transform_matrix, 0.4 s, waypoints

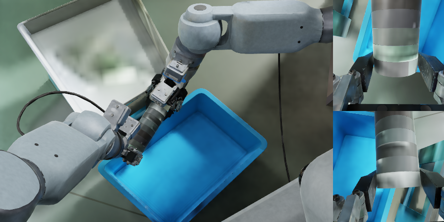R 403 75 330, -17 48 -86, 86 50 11, 52. L 338 186 327, -3 -20 -98, -85 -51 13, 52. Camera 113 201 1380, 26 -14 -96, -47 -88 0
right matrix: -0.486 0.858 -0.169 0.403 0.722 0.503 0.475 0.075 0.493 0.109 -0.863 0.330; gripper: 0.052
left matrix: 0.525 -0.851 -0.026 0.338 -0.836 -0.510 -0.199 0.186 0.156 0.127 -0.980 0.327; gripper: 0.052

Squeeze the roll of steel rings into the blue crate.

right matrix: -0.486 0.837 -0.253 0.353 0.704 0.546 0.454 0.066 0.518 0.043 -0.854 0.267; gripper: 0.012
left matrix: 0.553 -0.831 -0.064 0.303 -0.812 -0.521 -0.264 0.154 0.186 0.197 -0.963 0.264; gripper: 0.011
